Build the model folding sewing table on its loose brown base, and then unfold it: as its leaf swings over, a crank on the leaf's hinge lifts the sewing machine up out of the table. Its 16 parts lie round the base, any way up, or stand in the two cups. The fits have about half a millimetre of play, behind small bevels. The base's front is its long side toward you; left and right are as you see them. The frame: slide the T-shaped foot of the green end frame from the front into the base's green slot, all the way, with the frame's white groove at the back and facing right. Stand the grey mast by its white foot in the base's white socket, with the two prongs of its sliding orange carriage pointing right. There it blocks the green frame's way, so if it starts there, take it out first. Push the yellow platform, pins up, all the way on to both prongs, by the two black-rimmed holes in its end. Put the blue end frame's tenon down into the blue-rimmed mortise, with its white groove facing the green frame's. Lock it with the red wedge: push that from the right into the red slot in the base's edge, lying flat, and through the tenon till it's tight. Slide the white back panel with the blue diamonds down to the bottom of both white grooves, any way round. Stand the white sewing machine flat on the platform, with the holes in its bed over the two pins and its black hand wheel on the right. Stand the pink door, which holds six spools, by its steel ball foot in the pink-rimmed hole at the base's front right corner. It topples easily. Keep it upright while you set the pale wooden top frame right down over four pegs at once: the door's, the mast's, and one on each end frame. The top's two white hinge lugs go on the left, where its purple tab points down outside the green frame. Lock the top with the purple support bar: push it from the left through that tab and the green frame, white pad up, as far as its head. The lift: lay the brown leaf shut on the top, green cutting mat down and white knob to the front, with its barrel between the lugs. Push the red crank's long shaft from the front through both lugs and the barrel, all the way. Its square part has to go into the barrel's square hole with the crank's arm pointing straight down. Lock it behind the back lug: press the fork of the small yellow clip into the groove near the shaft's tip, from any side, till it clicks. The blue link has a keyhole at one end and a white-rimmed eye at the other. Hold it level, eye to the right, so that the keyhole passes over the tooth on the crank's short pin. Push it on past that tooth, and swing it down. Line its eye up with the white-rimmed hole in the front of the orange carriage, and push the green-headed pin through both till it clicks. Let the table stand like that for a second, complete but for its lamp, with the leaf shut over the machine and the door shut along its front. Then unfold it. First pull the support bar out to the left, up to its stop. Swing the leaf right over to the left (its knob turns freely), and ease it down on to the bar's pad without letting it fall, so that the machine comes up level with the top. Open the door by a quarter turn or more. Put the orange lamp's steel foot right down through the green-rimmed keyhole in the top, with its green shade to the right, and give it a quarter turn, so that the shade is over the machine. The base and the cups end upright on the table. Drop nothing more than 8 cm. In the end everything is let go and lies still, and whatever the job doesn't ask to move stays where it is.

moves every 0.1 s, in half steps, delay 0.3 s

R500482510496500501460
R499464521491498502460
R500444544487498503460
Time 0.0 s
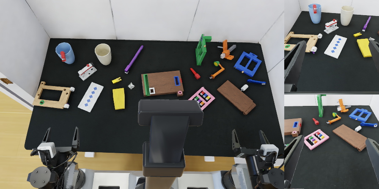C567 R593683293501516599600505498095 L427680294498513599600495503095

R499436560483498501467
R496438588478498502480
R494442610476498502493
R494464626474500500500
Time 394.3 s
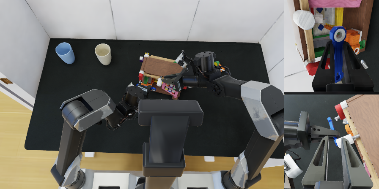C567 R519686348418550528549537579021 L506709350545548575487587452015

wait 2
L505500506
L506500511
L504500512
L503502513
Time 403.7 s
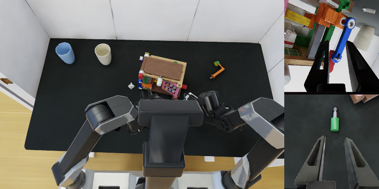C567 R548723324459583539570500572032 L501717348489544589411536471027

R498516504500500497500
R498516504
R497510503
R497504503
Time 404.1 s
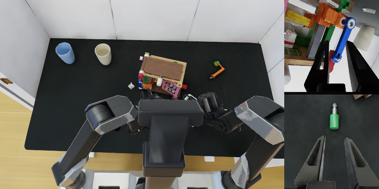C567 R548726324460583539570500572032 L501717348489544589411536471027

hold
hold
hold
R492514509501500502500
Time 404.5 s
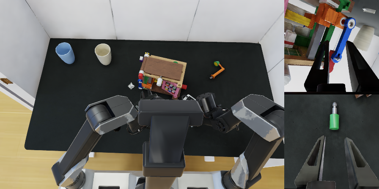C567 R547727324460583539570500572032 L501717348489544589411536471027

R486526514500500503500
R489528509
R492522509
R489518512
R489516512
R492514506
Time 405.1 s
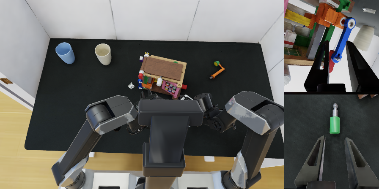C567 R545732326460583538570500572032 L501717348489544589411536471027

R492510506
R492510506
R493510508
R493510508
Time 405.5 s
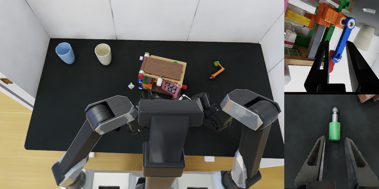C567 R544735327460583538569500572032 L501717348489544589411536471027

R495506507
R497502503
hold
hold
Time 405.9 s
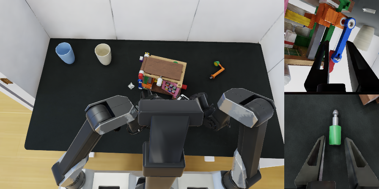C567 R543737328460583538569500572032 L501717348489544589411536471027

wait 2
R498498501501500502468
R498498501501500502468
R500500500500500500483
R500500500500500500486
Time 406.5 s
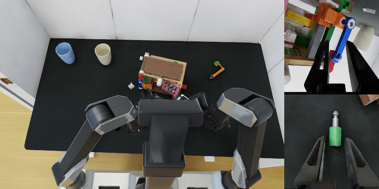C567 R543737329460583539569500572018 L501717348489544589411536471027

R502500499500500500486
R502500499500500500486
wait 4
L501504507492500491500
L498508517486500480500
L493492516482498471500
L486476508477496465500
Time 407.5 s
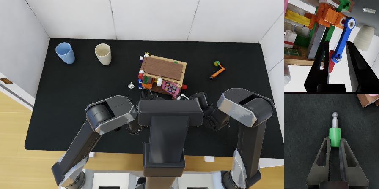C567 R543737329460583539569500572015 L501718348491548587413539470027

R501486502 L478458492469494458500
R501470502 L469446481465488454500
R495444504501504502490 L466444476464484455500
R491426505503506503490 L466452476464482455500
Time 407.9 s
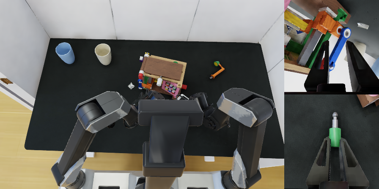C567 R543736328460583538569500572015 L498717346504567574426551457027

R464428506507522512490 L469468484460478457500
R439440508509540521490 L471480490459476461500
R417462505508544532490 L478494502458474464500
R408474507507546538490 L483506511460472466500
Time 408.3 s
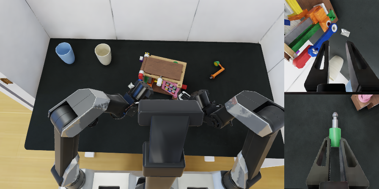C567 R540724329462580545579504561015 L492712340519584551451554431027

R405488507506542542490 L485516525460470466500
R405494507504540546490 L485526533456470468500
R409502509502540547490 L483530542456470468500
R407506509501538548490 L484532547458468467500
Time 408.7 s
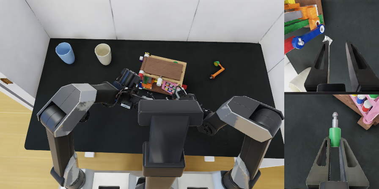C567 R523718332459566563591527530015 L490713341535589529479538410027

R409514509497534551490 L478526543461468470500
R411520510496532552490 L478520536463472473500
R422528514496532549490 L480506526470476478500
R427534515498528548490 L481498518475480482500
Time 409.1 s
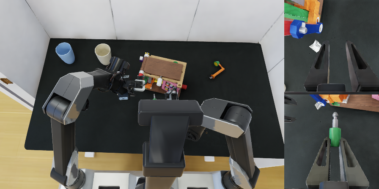C567 R507718334458553574582557507015 L488717347550586513502514401027

R448536524497522541490 L488492510480486485500
R464536535496518534490 L491488508487490490500
R483524539496512521490 L497492505493494495500
R496514542499508511490 L498498504
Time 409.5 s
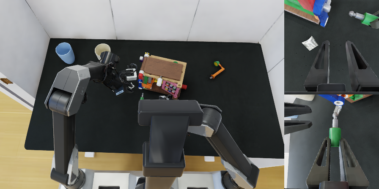C567 R493724337457540581557581490015 L484716350560580504517493402027

R501504527499504506490
R500502510
hold
hold
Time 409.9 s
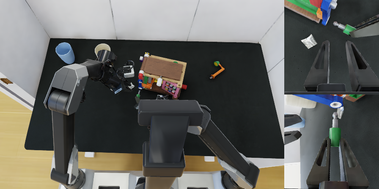C567 R491727344458536583547587486015 L484715351562579503519489402027

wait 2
R499502506502502499490
R502502512
R503502510
R506502513
R504500515
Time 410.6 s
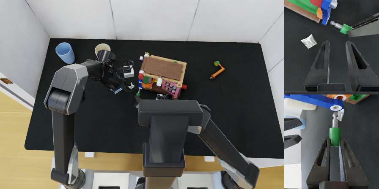C567 R491727345458536583547587486015 L484715351562578503519489402027

R503500510
R504500505
hold
hold
